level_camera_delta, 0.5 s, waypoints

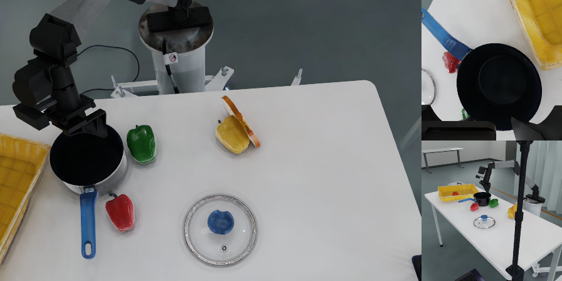R -268 858 507, 10 91 -41, -76 34 56, 67. Camera 971, 1 87 48, 100 -1 0

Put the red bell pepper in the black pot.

R540488428473447557506
